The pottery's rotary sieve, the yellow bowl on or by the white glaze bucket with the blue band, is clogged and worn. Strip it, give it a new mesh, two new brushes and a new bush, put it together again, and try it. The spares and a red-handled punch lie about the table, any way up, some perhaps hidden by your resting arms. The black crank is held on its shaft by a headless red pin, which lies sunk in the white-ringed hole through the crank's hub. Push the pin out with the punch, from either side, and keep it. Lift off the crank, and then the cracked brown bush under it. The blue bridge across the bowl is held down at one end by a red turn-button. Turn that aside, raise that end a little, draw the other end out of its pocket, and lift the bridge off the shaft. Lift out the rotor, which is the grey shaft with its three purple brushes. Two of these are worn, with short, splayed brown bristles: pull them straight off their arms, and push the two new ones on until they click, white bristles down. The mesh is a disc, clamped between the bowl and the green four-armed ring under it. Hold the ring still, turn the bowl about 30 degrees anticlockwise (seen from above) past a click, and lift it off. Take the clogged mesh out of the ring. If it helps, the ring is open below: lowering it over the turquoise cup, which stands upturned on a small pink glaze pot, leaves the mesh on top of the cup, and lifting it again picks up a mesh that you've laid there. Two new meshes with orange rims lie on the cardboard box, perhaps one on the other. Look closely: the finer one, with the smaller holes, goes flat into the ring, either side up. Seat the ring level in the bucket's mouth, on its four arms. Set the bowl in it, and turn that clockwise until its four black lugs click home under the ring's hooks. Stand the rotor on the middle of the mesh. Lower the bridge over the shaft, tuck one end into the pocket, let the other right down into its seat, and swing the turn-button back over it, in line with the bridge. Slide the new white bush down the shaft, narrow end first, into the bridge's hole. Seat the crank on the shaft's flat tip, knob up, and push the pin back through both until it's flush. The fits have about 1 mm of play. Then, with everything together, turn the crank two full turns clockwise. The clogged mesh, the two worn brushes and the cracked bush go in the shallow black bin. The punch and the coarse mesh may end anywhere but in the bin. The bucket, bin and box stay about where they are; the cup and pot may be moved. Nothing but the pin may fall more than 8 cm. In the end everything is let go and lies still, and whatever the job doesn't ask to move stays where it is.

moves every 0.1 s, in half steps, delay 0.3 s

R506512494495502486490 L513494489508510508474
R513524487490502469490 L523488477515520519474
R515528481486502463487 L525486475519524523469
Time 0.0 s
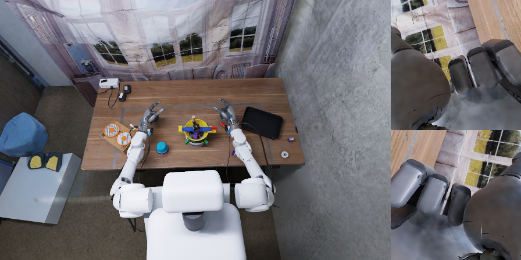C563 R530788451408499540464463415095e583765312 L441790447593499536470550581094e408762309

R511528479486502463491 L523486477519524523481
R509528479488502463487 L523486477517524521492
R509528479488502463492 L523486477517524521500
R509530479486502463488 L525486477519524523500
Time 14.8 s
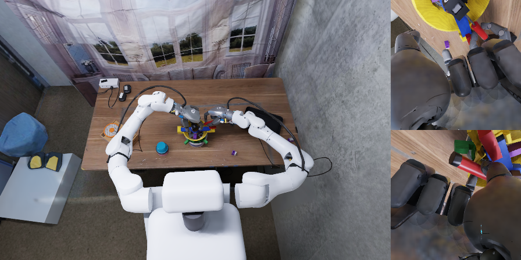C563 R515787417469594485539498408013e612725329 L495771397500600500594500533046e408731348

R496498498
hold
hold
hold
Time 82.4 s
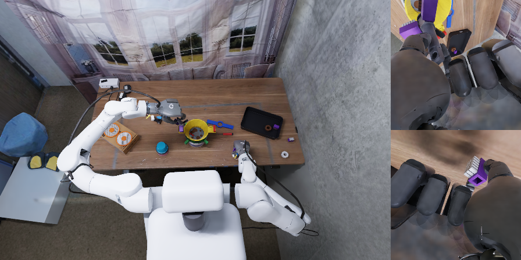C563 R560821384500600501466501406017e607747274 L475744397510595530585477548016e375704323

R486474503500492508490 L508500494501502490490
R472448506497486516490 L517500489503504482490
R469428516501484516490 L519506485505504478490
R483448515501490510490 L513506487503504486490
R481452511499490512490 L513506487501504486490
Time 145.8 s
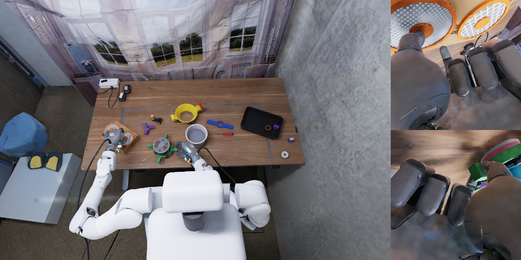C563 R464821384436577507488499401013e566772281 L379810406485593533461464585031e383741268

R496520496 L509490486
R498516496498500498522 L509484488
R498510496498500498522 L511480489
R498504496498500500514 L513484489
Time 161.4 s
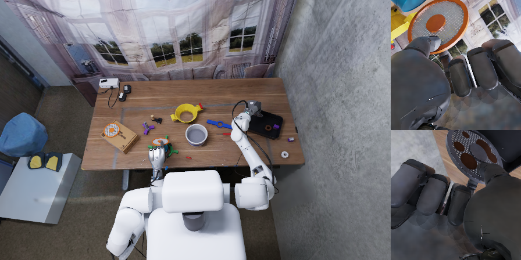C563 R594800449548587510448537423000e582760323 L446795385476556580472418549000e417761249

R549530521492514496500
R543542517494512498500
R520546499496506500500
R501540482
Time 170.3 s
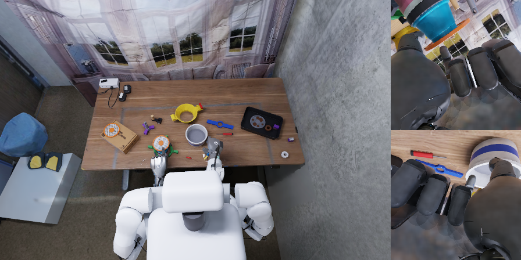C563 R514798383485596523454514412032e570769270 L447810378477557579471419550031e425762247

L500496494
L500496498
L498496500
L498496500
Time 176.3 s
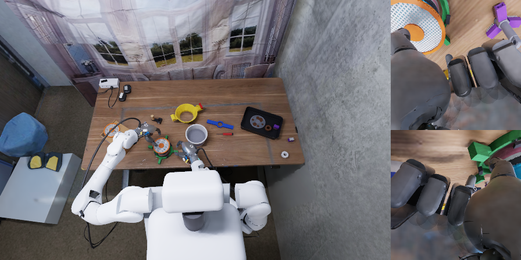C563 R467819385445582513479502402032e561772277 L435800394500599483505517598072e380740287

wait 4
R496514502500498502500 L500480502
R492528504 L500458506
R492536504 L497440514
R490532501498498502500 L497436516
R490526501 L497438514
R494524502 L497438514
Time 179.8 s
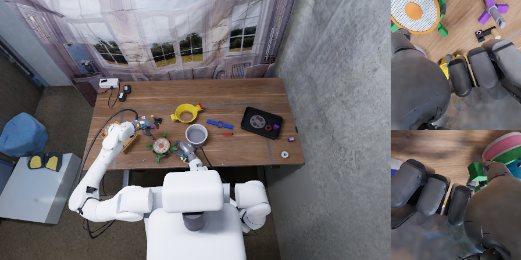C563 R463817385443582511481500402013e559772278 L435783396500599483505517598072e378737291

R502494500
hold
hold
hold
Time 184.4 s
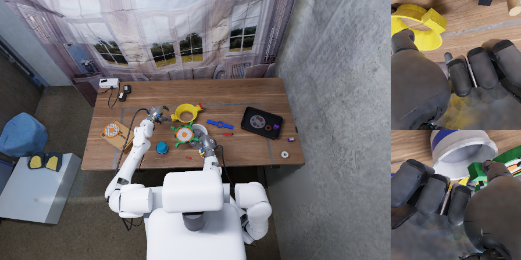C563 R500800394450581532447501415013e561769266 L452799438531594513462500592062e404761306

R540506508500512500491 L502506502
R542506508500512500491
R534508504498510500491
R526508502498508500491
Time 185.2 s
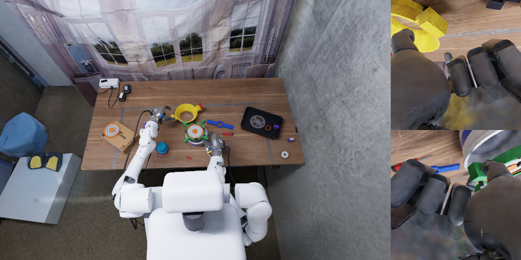C563 R513801398455580539435501424013e560769264 L455806443534593516457501590062e410764309

R506522498498502500491
R506520498
R502514496
R500508496
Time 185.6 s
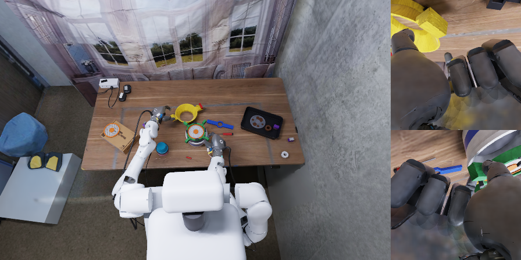C563 R515804398455580540434501424013e560768263 L455806443534593516457501590062e410764309

R500506496
R500506496
R500506496
R500504498
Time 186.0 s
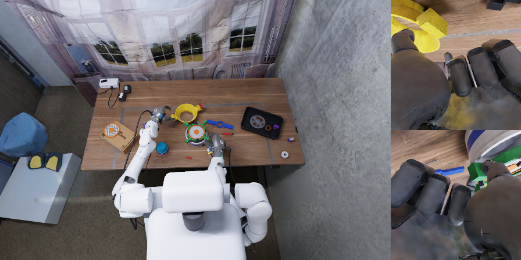C563 R515805398455580540434500425013e560768263 L455806443534593516457501590062e410764309

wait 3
R500510500504500500491 L502520502502500502500
R500518498506500502491 L504542504
R502524496 L510550501
R502522498 L510542501
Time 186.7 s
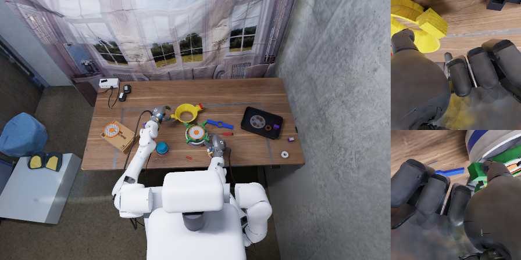C563 R515806398455580540434501425013e560768263 L455807443534593516456500590062e410764309

R500510500 L508518502502500500460
L504504504502500500460
L504496502502502500463
L504498502500502500466
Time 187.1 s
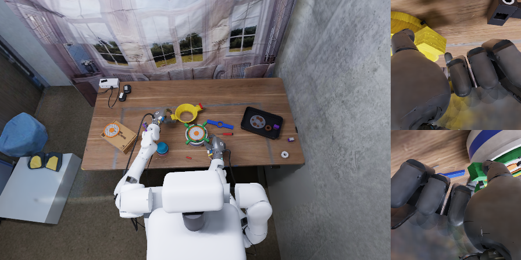C563 R515809398455579541434501425013e560768262 L455815443533593516456500590050e412765309

L502496502500500500466
L502496502500500500466
hold
hold
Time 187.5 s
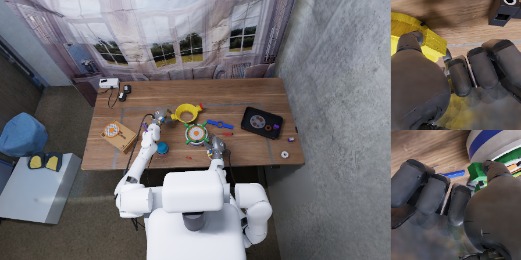C563 R515809398455579541434501425013e560768262 L456815443533593517456499590037e413765309

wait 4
L500486500
L500478500
L498480502
L492484502
L492484502
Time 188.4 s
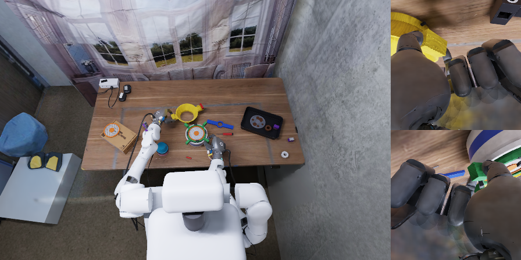C563 R515810398455579541434501425013e560768262 L457814443533593516457500590037e413765309

L492482502
L494484502
L494484502
L494486502
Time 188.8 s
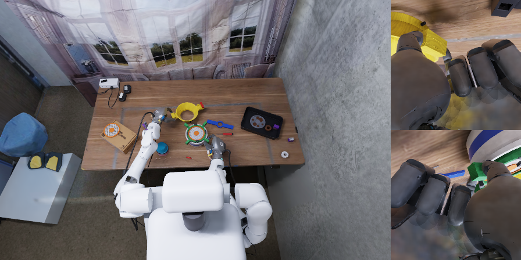C563 R515810398455579541434501425013e560768262 L457810443533593516457500590037e412764309

L492490502
L492496502
L492498502
L494500502
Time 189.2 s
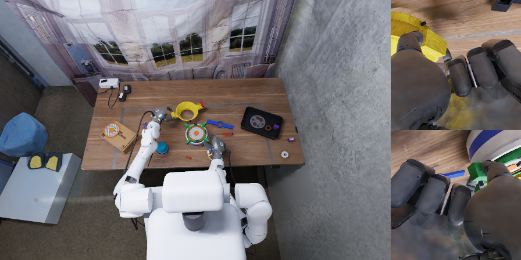C563 R515810398455579541434501425013e560768262 L457808443534593516457500590037e412764309

L494500502
L494500502
L494500502
hold
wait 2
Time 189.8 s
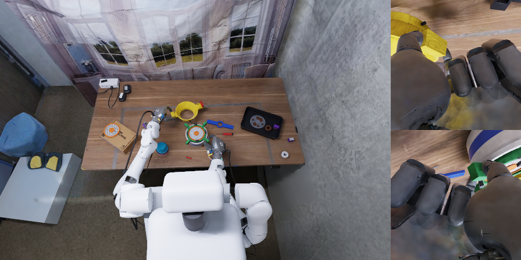C563 R515810398455579541434501425013e560768262 L456808443533593517457499590037e411764309

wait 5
L502468496
L505438490
L509414490
L509416488
L509418486502498500490
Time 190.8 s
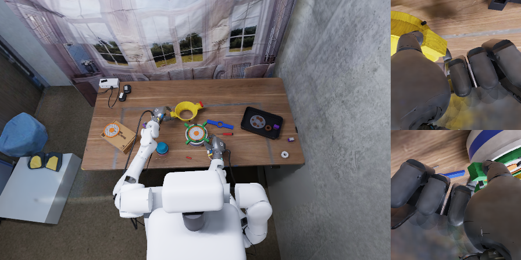C563 R515810398455579541434501425013e560768262 L456805443533593516456500590037e411764309

L509416484
L520430467502498498490
L525444451
L534474434500496498490
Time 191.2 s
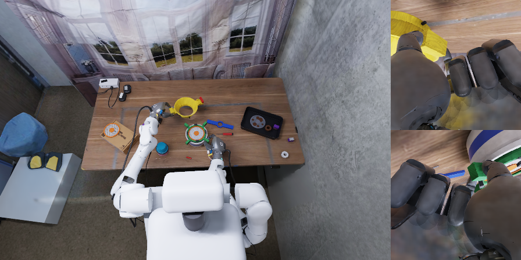C563 R515810398455579541434501425013e560768262 L457789440533593516455500589037e409763309

L539496424
L535510444498500498490
L531512444498498498490
L530510438
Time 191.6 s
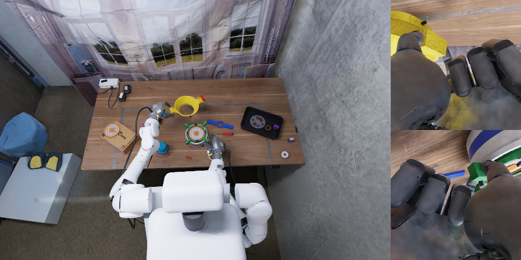C563 R515810398455579541434501425013e560768262 L460779432532593520452498588037e408764305

L533508448498500498490
L533512444498498498490
L532508436500496498490
L535510446
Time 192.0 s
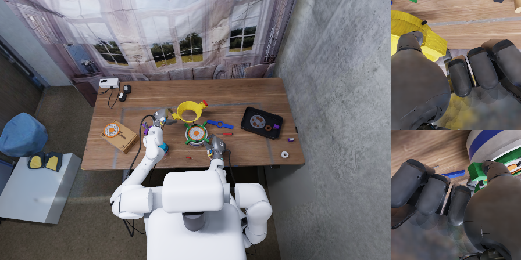C563 R515810398455579541434501425013e560768262 L464780421532593520450498586037e409766298

L533510444496500496490
L527506442498496498490
L533508448
L533512452498500498490
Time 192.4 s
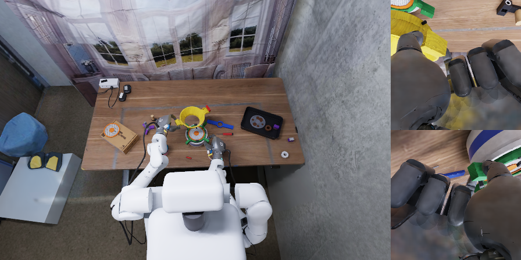C563 R515810398455579541434501425013e560768262 L468781412532592521447498585037e411767292

L523506457e524510463
L527508457498500498490e528510462
L524510461496498496490
L520508471
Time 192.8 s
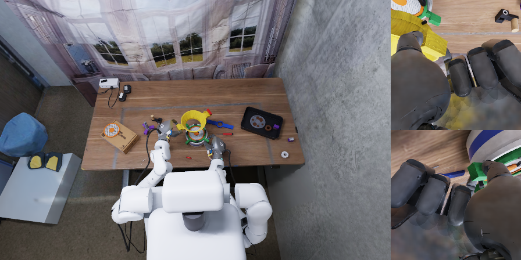C563 R515810398455579541434501425013e560768262 L471781404531592523445498583037e413768287

L515512481
L509514488
L506516492e515504477
L506518492e518504475
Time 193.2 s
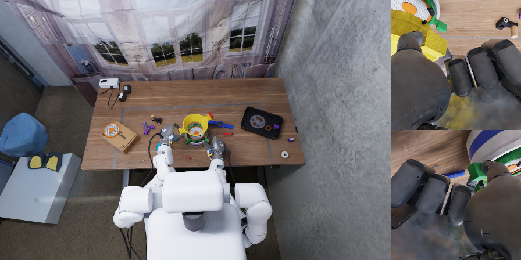C563 R515810398455579541434501425013e560768262 L474783398532592523444499583037e416770281

L502518492
L502516494
L502510496
L502504496
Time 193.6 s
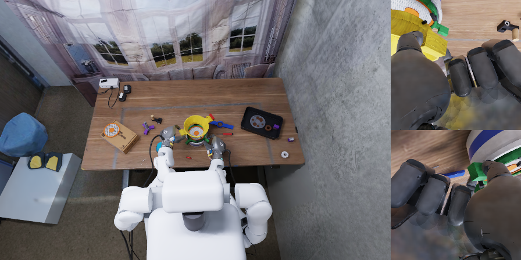C563 R515810398455579541434501425013e560768262 L475785397532592523444499583037e418770278

hold
hold
hold
hold
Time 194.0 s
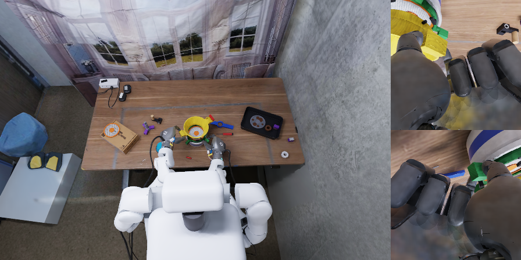C563 R515810398455579541434501425013e560768262 L475787397532592522444500583037e418770276

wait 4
L502508500502500498490
L502516502504500494490
L498526500
L494526498500498498490
L496516498
L498516498
L498516500
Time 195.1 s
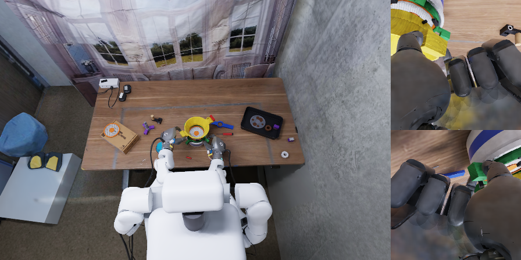C563 R515810398455579541434501425013e560768262 L476789397535590524444499583037e419770273

L498518500
L498518500
L498518500
L498518500
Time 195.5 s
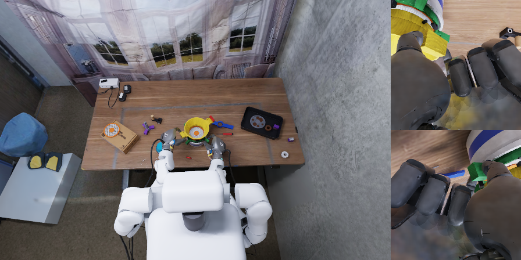C563 R515810398455579541434501425013e560768262 L476791397535590525444499583037e419770272

L498512500
L498506500
hold
hold
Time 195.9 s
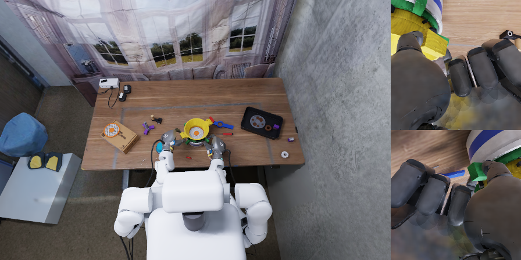C563 R515810398455579541434501425013e560768262 L476794397535590525444499583037e419769271

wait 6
L500500498500500500514
L500500500500500500511
L500500500500500500511
hold
hold
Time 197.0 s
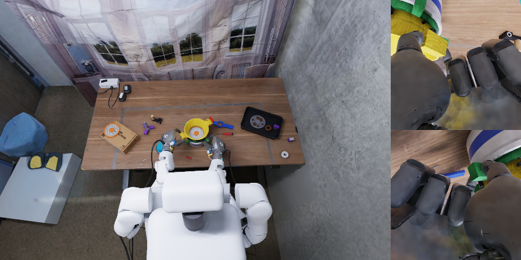C563 R515810398455579541434501425013e560768262 L476795397535590524444500583039e419769271

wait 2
L495500510502514498500
L489500519502526498500
L468498530504528504500
L466496536502528504500
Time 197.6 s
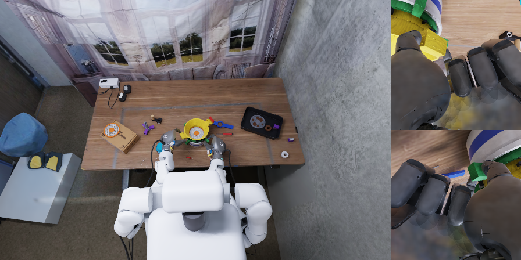C563 R515810398455579541434501425013e560768262 L477795397537590523446500584042e418769271

L470496538502530504500
L470494540504528504500
L476496529504516504500
L480498525504514504500
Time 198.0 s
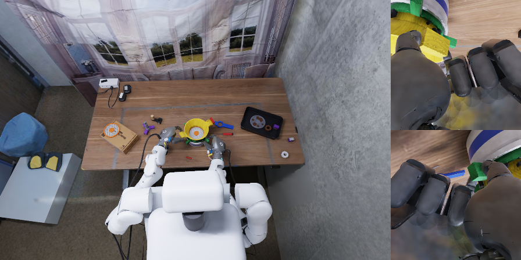C563 R515810398455579541434501425013e560768262 L475795401543589514465502594042e408765275

L495500520500520502500
L489500523500518502500
L489496519502510502500
L489496519504508502500
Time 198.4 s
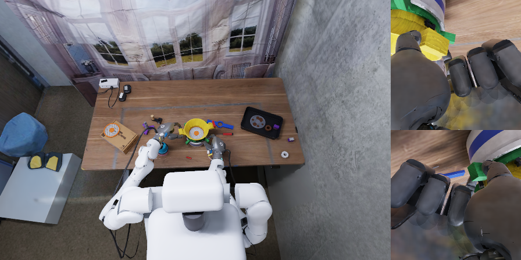C563 R515810398455579541434501425013e560768262 L473795405544590509479500598042e401762281

L489496521502512502500
L489498523502514502500
L486496525502514502500
L491498517502508502500
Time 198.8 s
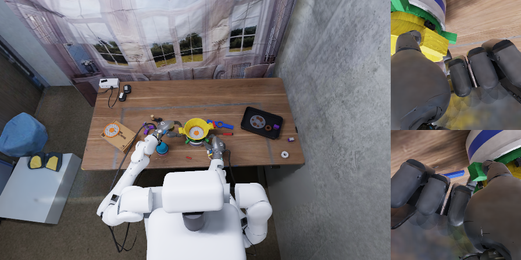C563 R515809397454579541434501425013e560768262 L473795407544590504490500599042e398760287

L495498510
hold
hold
hold
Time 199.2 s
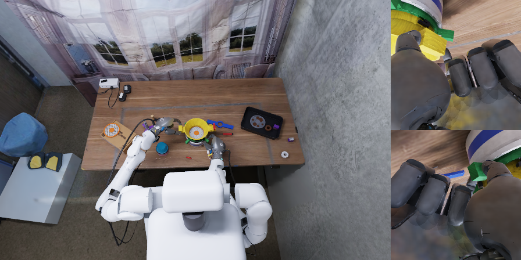C563 R515810397454579541434501425013e560768262 L471795410544590502497499600042e396759292

hold
R502500500500500498523 L502500500500494500514
R502500500500500498523 L502500496500490500514
R502500500500500500516 L500476492500494498507
R494498502 L494452492
